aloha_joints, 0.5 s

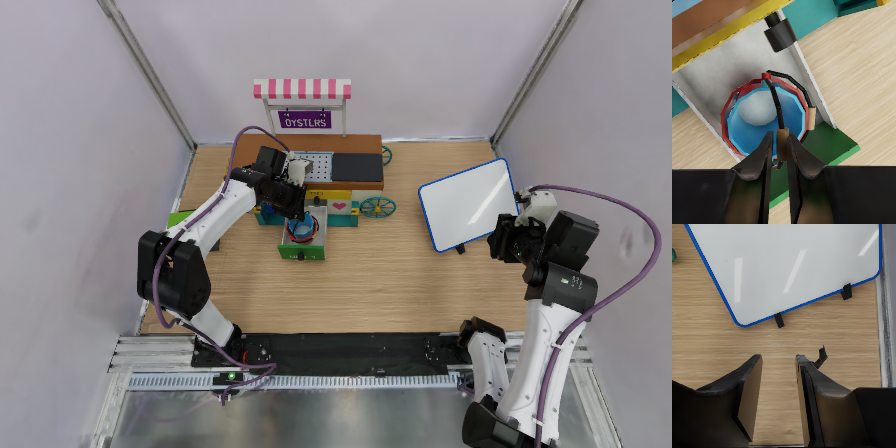R joints -26 40 55 -52 -21 -16, 207 -351 234, 82 -1 -57, -1 -100 1, 31. L joints -20 97 78 -42 18 3, 344 126 132, 32 -46 -83, -51 -82 26, 9. Camera -116 13 863, 51 2 -86, -1 -100 -2
[-0.341, 1.690, 1.357, -0.740, 0.321, 0.054, 0.11, -0.452, 0.702, 0.954, -0.913, -0.359, -0.272, 0.35]

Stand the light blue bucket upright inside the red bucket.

[-0.381, 1.679, 1.349, -0.729, 0.246, 0.049, 0.06, -0.452, 0.702, 0.954, -0.913, -0.359, -0.272, 0.36]
